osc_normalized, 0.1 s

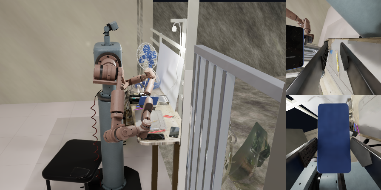R 263 -91 206, 16 99 5, -26 9 -96, 71. L 249 57 119, -41 -80 -45, -26 57 -78, 25. Camera 1 -1767 875, 13 93 -34, 99 -14 0

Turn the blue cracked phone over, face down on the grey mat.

[0.000, 0.000, 0.000, 0.000, 0.000, 0.000, -0.34, -0.010, 0.150, -0.085, 0.196, 0.020, -0.023, 0.39]
